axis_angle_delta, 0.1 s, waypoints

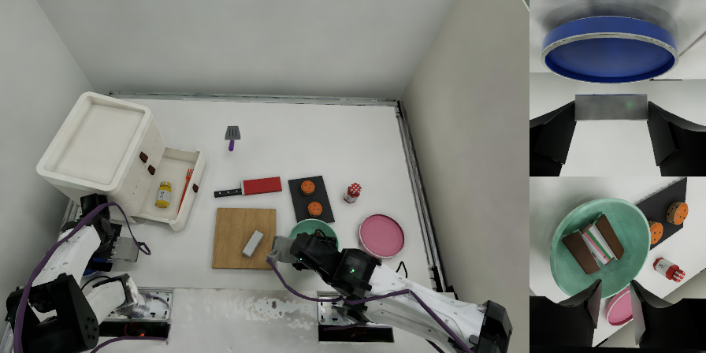R 153 -199 118, 55 17 -82, 84 -13 53, 33. L 139 469 69, -2 49 -87, -100 -2 1, 79. Camera -89 -42 963, 47 0 -88, 3 -100 2

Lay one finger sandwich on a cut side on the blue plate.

right position: 0.0 0.0 0.0; rotation: 0.96 -0.08 0.25 0.3; gripper: 3.3
left position: 1.1 0.3 -1.7; rotation: 0.14 -0.84 -0.52 0.7; gripper: 7.7
